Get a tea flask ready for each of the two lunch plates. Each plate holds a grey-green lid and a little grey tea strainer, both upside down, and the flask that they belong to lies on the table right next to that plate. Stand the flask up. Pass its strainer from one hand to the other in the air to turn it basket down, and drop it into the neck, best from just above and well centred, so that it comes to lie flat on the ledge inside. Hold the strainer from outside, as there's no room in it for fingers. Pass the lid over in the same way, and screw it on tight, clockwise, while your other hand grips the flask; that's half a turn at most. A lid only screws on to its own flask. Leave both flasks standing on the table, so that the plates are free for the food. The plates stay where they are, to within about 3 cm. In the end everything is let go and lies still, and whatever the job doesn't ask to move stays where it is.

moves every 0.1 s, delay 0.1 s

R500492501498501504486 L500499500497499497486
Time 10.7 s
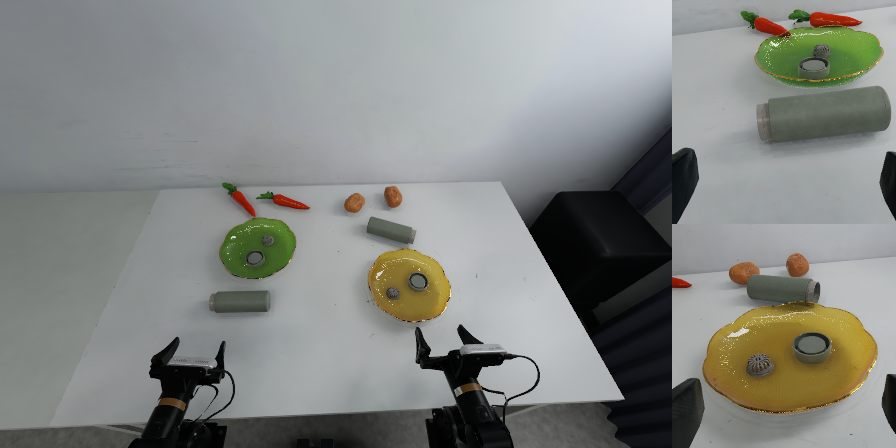C550 R565681318489525596599508509100 L422682312502533594599511494100

R500484502495502508486 L500497500494497493486
R499472506492504514493 L501495501491495488492
R499465509489506517500 L501491502488493484500
R499463514488507519500 L502491504487491481500
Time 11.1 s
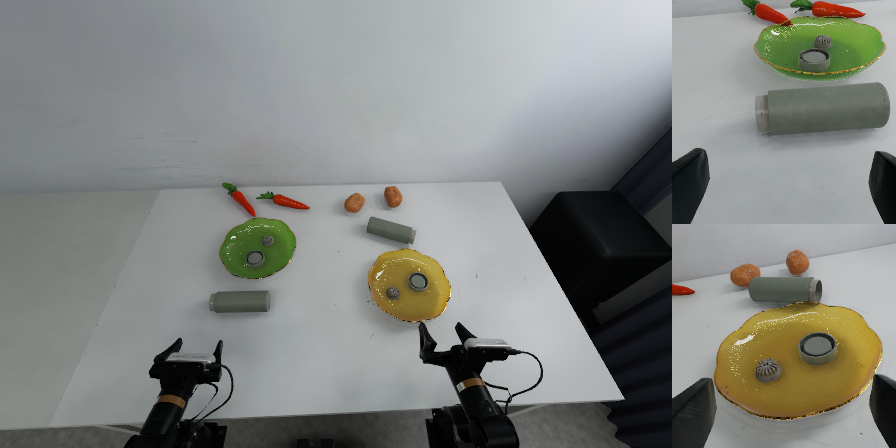C550 R564675319489530595598518505086 L422682312502540592600505496088

R498464517487508520500 L503491505486490480500
R499467522487509521500 L503492506486490480500
R499469525487510520500 L504493507486489481500
R498472530487510520500 L504494508486489481500
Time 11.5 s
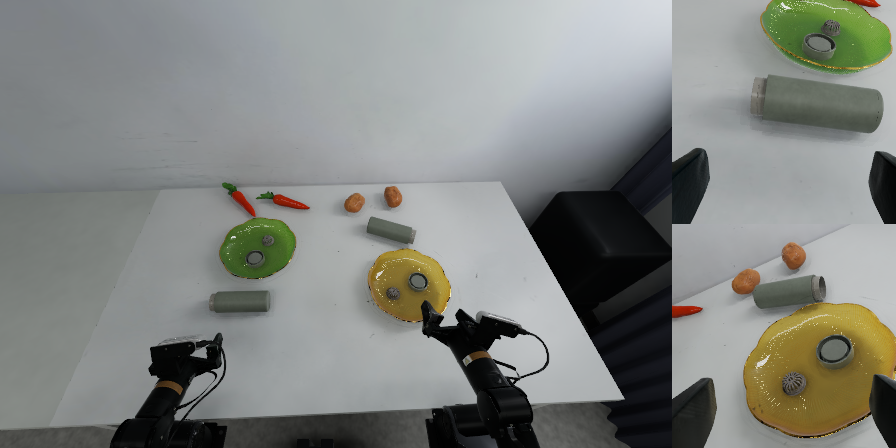C550 R562662324489541590592539493086 L423681313502553585599485507088

R498474532487511520500 L504494509486488481500
R498477536487512519500 L505494511486487481500
R498480538487512517500 L505495512486487482500
R500488526491508511500 L503496508491491488500
